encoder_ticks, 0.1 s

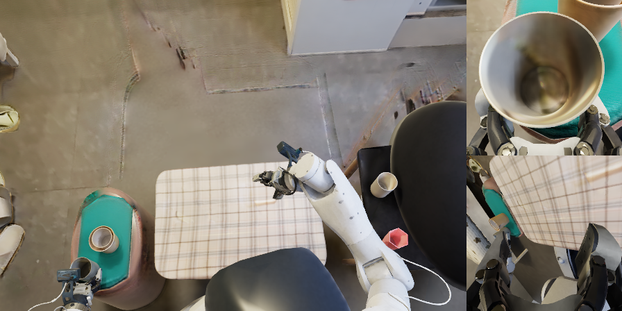R joints -60 -62 57 -95 -21 57 73, 462 -78 226, 22 49 -84, -34 -77 -54, 82. L joints 104 -54 -70 -37 53 -21 37, 269 547 -8, 87 0 -50, 1 -100 1, 83. Camera 58 41 1375, 41 -2 -91, -7 -100 -1
1371,1340,2696,972,1812,2697,2883,82,3235,1439,1251,1631,2652,1814,2465,83

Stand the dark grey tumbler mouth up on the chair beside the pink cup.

1371,1340,2696,972,1812,2697,2883,83,3235,1438,1252,1632,2653,1815,2465,78
